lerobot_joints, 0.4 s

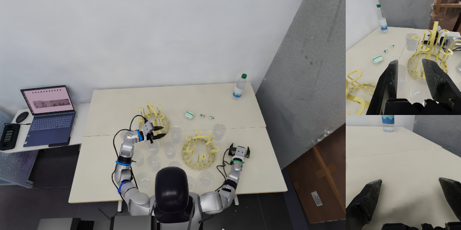R joints -17 -26 -26 35 14 -4 8, 344 -412 19, 89 -40 -22, -38 -92 10, 82. L joints -60 42 -11 6 -34 43 -62, 364 41 235, 30 -92 -25, -95 -30 -5, 33. Camera -129 -6 1128, 55 -1 -83, -6 -100 -3
{"right_j1.pos": -16.6, "right_j2.pos": -26.3, "right_j3.pos": -26.0, "right_j4.pos": 35.0, "right_j5.pos": 13.8, "right_j6.pos": -3.7, "right_j7.pos": 7.8, "right_grip.pos": 100, "left_j1.pos": -60.3, "left_j2.pos": 42.1, "left_j3.pos": -10.9, "left_j4.pos": 6.0, "left_j5.pos": -33.9, "left_j6.pos": 42.8, "left_j7.pos": -61.6, "left_grip.pos": 40}

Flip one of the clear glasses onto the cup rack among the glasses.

{"right_j1.pos": -16.6, "right_j2.pos": -26.3, "right_j3.pos": -26.0, "right_j4.pos": 35.0, "right_j5.pos": 13.8, "right_j6.pos": -3.7, "right_j7.pos": 7.8, "right_grip.pos": 100, "left_j1.pos": -72.1, "left_j2.pos": 34.4, "left_j3.pos": -17.6, "left_j4.pos": 14.2, "left_j5.pos": -33.8, "left_j6.pos": 43.8, "left_j7.pos": -66.2, "left_grip.pos": 40}
